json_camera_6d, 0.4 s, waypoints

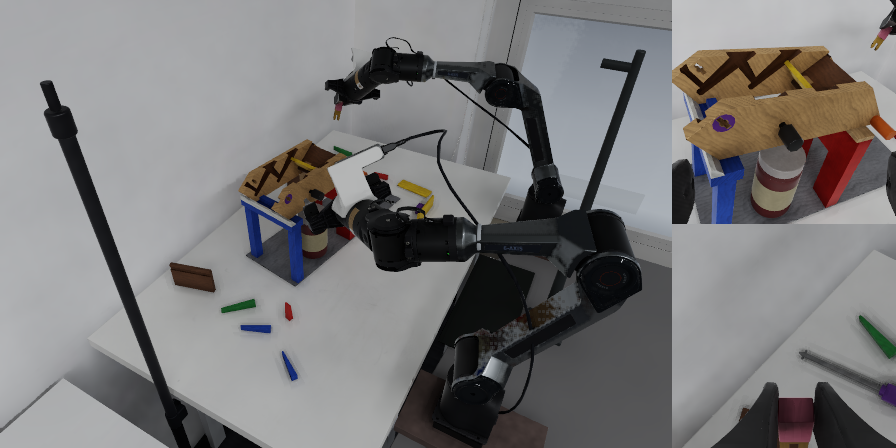R 13 -323 1243, -42 11 90, 91 6 42, 15. L -4 -52 828, -36 -33 87, 88 -43 20, 88. Camera 775, 0 -78 -63
{"right": {"position": [0.013, -0.323, 1.243], "rotation": [0.011, -0.992, 0.128, 0.907, 0.064, 0.416], "gripper": 0.015}, "left": {"position": [-0.004, -0.052, 0.828], "rotation": [-0.310, -0.839, -0.448, 0.879, -0.432, 0.201], "gripper": 0.088}}

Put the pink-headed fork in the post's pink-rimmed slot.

{"right": {"position": [-0.036, -0.270, 1.145], "rotation": [-0.287, -0.948, -0.137, 0.757, -0.312, 0.574], "gripper": 0.000}, "left": {"position": [-0.004, -0.052, 0.828], "rotation": [-0.310, -0.839, -0.448, 0.879, -0.432, 0.202], "gripper": 0.088}}
